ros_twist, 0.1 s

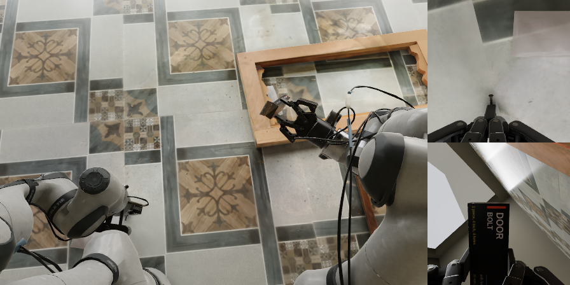R 544 -118 200, 53 85 2, -56 37 -74, 49. L 235 339 13, 0 0 -100, 7 100 0, 2. Camera -2 57 1192, 39 1 -92, 6 -100 1

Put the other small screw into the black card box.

right_twist: {linear: {x: 0.000, y: 0.000, z: 0.000}, angular: {x: 0.00, y: 0.00, z: 0.00}}
right_gripper: {position: 0.049}
left_twist: {linear: {x: 0.000, y: 0.000, z: 0.000}, angular: {x: 0.00, y: 0.00, z: 0.00}}
left_gripper: {position: 0.000}
